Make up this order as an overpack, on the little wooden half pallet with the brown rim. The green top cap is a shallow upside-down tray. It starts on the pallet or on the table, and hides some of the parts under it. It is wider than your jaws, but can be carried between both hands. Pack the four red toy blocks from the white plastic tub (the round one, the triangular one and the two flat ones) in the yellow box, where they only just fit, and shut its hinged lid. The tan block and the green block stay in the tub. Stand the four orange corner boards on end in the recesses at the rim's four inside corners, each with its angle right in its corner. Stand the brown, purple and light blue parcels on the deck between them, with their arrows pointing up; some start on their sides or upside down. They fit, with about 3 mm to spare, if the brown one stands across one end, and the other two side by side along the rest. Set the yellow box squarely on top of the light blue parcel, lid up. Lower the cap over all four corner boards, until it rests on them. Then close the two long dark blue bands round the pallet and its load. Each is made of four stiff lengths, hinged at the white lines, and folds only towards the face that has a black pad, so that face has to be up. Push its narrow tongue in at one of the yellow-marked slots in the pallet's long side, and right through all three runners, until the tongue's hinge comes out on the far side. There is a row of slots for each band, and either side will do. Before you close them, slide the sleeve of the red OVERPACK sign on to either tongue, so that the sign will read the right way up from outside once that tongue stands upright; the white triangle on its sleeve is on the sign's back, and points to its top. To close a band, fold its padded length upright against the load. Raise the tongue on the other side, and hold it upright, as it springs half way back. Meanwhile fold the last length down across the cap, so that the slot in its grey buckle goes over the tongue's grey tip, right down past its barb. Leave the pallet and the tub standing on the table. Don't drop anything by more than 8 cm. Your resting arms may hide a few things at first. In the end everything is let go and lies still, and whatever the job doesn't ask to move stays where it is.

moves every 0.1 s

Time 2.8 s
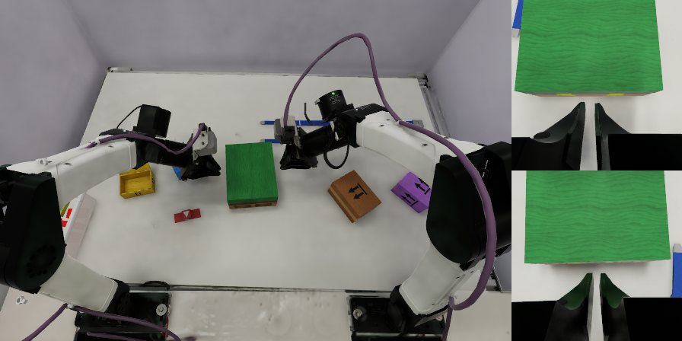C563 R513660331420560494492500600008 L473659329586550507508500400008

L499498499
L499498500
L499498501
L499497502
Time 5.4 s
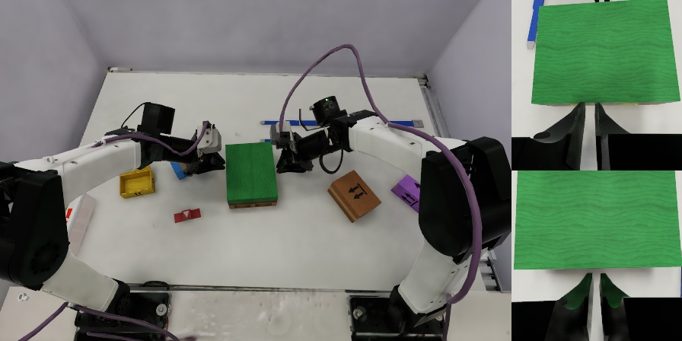C563 R511665331420560493491500600008 L476659333587548510507508401008

R494506500 L505525489492500501500
R496504501 L503523490492499501500
R498503502 L501522490492499502500
R499502503 L500522489492499502500
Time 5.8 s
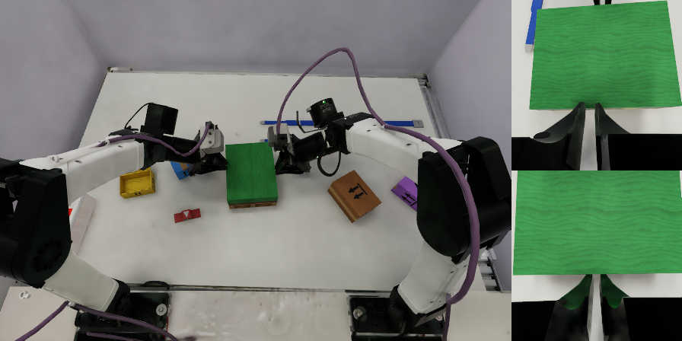C563 R510666331420560493491500600008 L477659333588547510507508401008

R499502502 L499522489492499502500
R499502502 L499522489492499502500
R499501502 L499521489493499502500
L499519490493499502500
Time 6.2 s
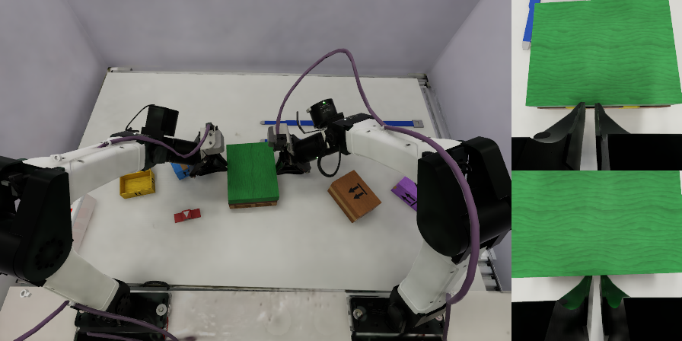C563 R510667331421561494493501600008 L477661332587548510508506400008

R498499501 L499516490494500502500
R498499500 L500511492495500501500
R498499499 L500496500
L500487506504500499500
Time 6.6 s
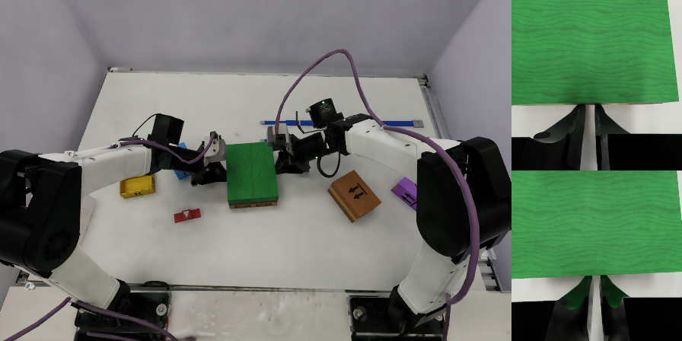C563 R510667331421561495493500600008 L477668328586551506508498400008

L500487506504500499500
L500487506504500498500
L500488506504500498500
L501488506504500498500
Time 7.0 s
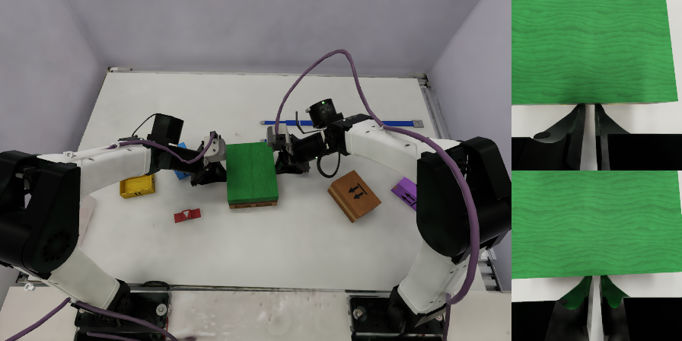C563 R510667331421561495493500600008 L477667328586551506508498400008

L502489505504501498500
L502491505503501499500
L502493505503501499500
L502495505503501499500
